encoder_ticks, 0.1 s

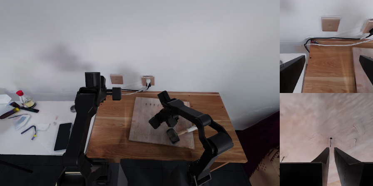R joints 24 98 61 -34 -6 161, 325 -64 47, 25 23 -94, -70 71 -1, 8. L joints 1 69 73 -45 1 0, 348 235 276, 75 0 -66, 0 -100 0, 86. Camera -118 47 838, 63 1 -77, 2 -100 0
2325,3162,2739,1658,1978,3875,8,2062,2838,2879,1539,2057,2053,86

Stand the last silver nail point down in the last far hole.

2326,3165,2735,1667,1977,3875,8,2062,2838,2879,1539,2057,2053,86
